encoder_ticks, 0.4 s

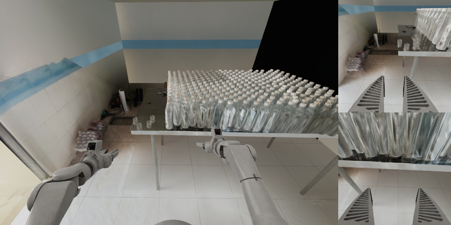R joints -68 0 -1 -101 -1 -54 1, 517 -220 27, 76 1 -66, 2 -100 0, 119. L joints 92 8 -15 -124 -7 46 -11, 412 342 83, 84 0 -54, 0 -100 0, 51. Base. Camera -106 24 675, 84 0 -55, 0 -100 -1
1271,2051,2040,895,2036,1435,2058,119,3096,2138,1878,633,1972,2577,1919,51,0,0,2048

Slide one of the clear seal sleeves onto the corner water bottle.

1271,2051,2040,895,2036,1435,2058,119,3096,2138,1878,633,1972,2577,1919,52,10,13,2022
